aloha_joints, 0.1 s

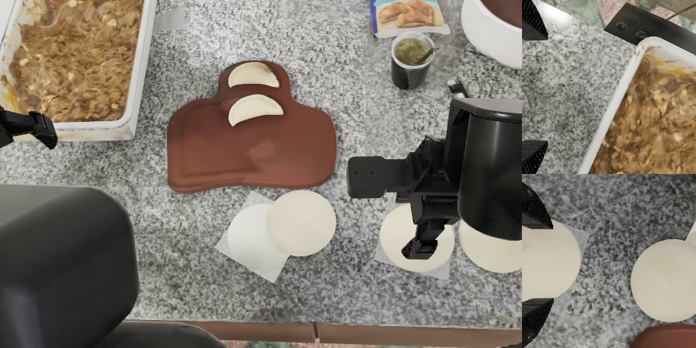R joints -93 -77 125 -127 -17 40 41, 303 -303 45, -1 14 -99, 100 4 0, 78. L joints -88 77 -103 -119 152 17 70, 385 318 143, 16 8 -98, 42 -91 -1, 105. Camera 21 -178 862, 41 12 -90, 4 -99 -12
[-1.539, 1.348, -1.800, -2.079, 2.654, 0.295, 1.220, 1.00, -1.617, -1.341, 2.180, -2.217, -0.304, 0.690, 0.720, 0.74]

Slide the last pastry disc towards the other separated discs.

[-1.539, 1.348, -1.800, -2.079, 2.654, 0.295, 1.220, 1.00, -1.532, -1.169, 2.049, -2.293, -0.429, 0.877, 0.633, 0.74]
